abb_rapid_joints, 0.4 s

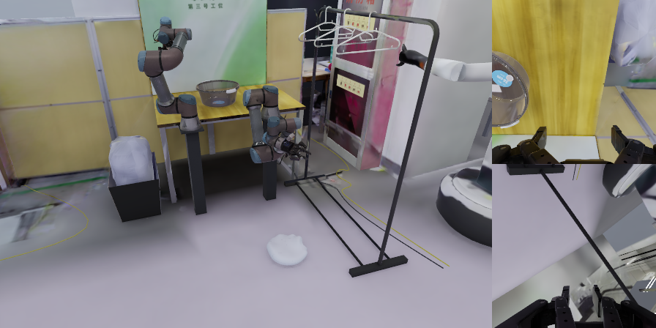R joints 88 -243 116 118 -124 -149, -630 -298 716, -84 -53 -12, 37 -73 57, 35. L joints 72 -125 111 -102 -82 -16, 379 360 1165, 46 -1 -89, 1 100 -1, 88. Camera -2193 572 1614, 84 -26 -47, -31 -95 -2
T_ROB_R: MoveAbsJ [87.9,-243.4,116.1,118.2,-124.3,-149.2], vmax, fine, tool0;
T_ROB_R: g_MoveTo 35.4;
T_ROB_L: MoveAbsJ [71.6,-125.4,111.1,-102.0,-82.1,-15.6], vmax, fine, tool0;
T_ROB_L: g_MoveTo 87.5;

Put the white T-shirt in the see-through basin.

T_ROB_R: MoveAbsJ [92.7,-247.1,105.1,109.1,-101.4,-160.7], vmax, fine, tool0;
T_ROB_R: g_MoveTo 34.9;
T_ROB_L: g_MoveTo 87.6;
